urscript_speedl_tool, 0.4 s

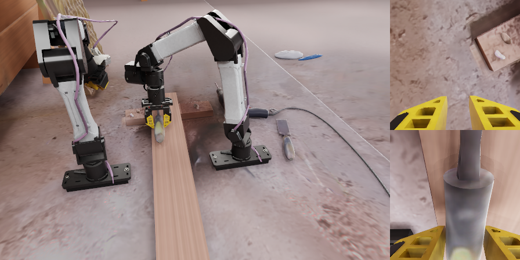R -127 543 799, 2 98 -19, 99 1 15, 32. L -354 464 929, 10 93 35, 97 -1 -24, 20. Camera 632, 0 58 82, 100 0 0

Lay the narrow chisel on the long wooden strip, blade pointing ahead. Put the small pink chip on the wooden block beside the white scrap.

speedl(in_tool([0.000, 0.001, -0.001, 0.01, 0.00, 0.01]), a=5) # right
rq_move(194) # right
speedl(in_tool([0.000, -0.001, 0.000, 0.00, 0.00, 0.00]), a=5) # left
rq_move(198) # left
